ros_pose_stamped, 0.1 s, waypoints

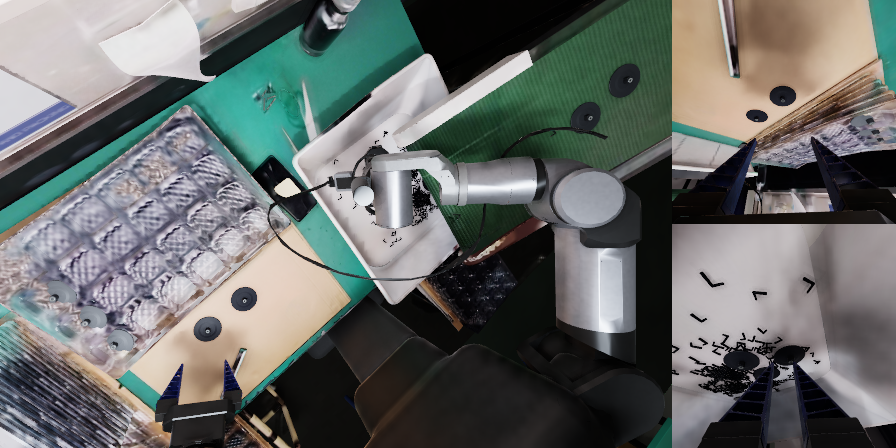R 353 -303 52, -5 -34 -94, 91 -40 9, 29. L 262 291 126, 32 -30 -90, 68 74 0, 81. Camera 540 26 753, -32 -21 -93, -54 -76 36
right_pose: {position: {x: 0.3529, y: -0.3031, z: 0.0522}, orientation: {x: 0.828, y: 0.533, z: -0.115, w: 0.130}}
right_gripper: {position: 0.0291}
left_pose: {position: {x: 0.2617, y: 0.2912, z: 0.1257}, orientation: {x: 0.354, y: 0.908, z: -0.083, w: 0.210}}
left_gripper: {position: 0.0814}

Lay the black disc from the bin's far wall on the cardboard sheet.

right_pose: {position: {x: 0.3508, y: -0.3216, z: 0.0421}, orientation: {x: 0.767, y: 0.611, z: -0.139, w: 0.140}}
right_gripper: {position: 0.0298}
left_pose: {position: {x: 0.2620, y: 0.2911, z: 0.1265}, orientation: {x: 0.353, y: 0.908, z: -0.084, w: 0.209}}
left_gripper: {position: 0.0819}
